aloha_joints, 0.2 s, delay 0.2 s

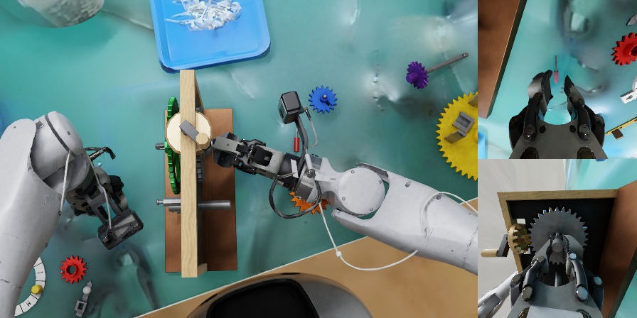R joints -67 -56 30 -78 32 -30 9, 410 -13 125, 62 78 -1, 0 -1 -100, 20. L joints 40 -66 -32 -57 -157 -40 85, 374 213 23, -32 -10 -94, -30 95 0, 21. Camera 233 5 946, 17 -5 -98, -30 -96 0
[0.696, -1.151, -0.566, -0.998, -2.733, -0.704, 1.484, 0.17, -1.178, -0.979, 0.525, -1.359, 0.565, -0.517, 0.149, 0.16]

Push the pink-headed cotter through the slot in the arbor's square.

[0.664, -1.214, -0.560, -0.857, -2.745, -0.633, 1.492, 0.17, -1.178, -0.979, 0.525, -1.359, 0.565, -0.517, 0.149, 0.13]
